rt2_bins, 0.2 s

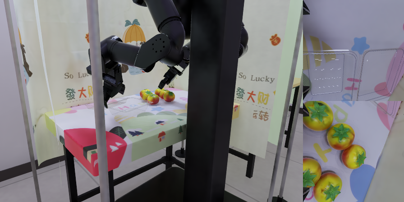R 299 -177 89, 54 17 -82, 37 -93 5, 107. L 215 249 98, 39 -33 -86, 12 -91 40, 107. Camera -656 837 404, 69 -67 -28, -69 -72 0

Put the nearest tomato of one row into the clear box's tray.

0 111 156 122 133 126 125 0 128 128 128 128 128 128 0
